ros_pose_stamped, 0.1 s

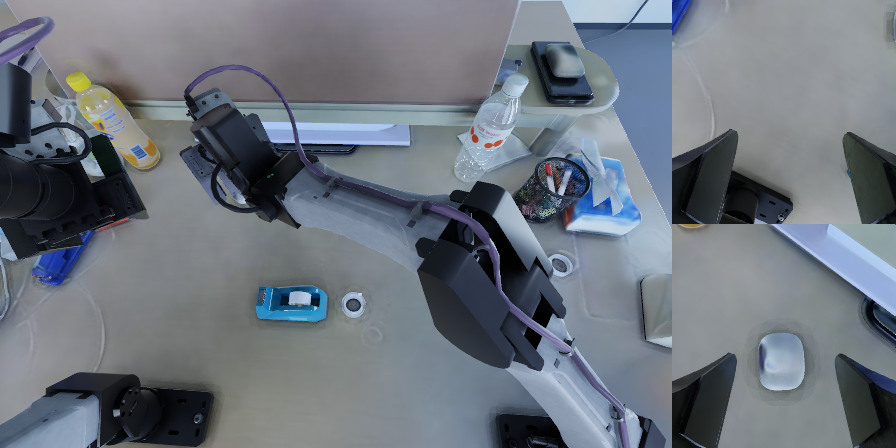R 404 232 89, 66 58 -47, 66 -75 0, 82. L 232 344 185, 44 26 -86, 50 -87 -1, 87. Camera 55 5 554, 46 6 -89, 6 -100 -3
right_pose: {position: {x: 0.4043, y: 0.2322, z: 0.0893}, orientation: {x: -0.802, y: -0.301, z: -0.482, w: 0.183}}
right_gripper: {position: 0.0822}
left_pose: {position: {x: 0.2325, y: 0.3443, z: 0.1847}, orientation: {x: -0.932, y: -0.248, z: -0.254, w: 0.072}}
left_gripper: {position: 0.0870}

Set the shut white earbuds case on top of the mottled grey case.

right_pose: {position: {x: 0.3995, y: 0.2371, z: 0.0717}, orientation: {x: -0.809, y: -0.308, z: -0.468, w: 0.177}}
right_gripper: {position: 0.0817}
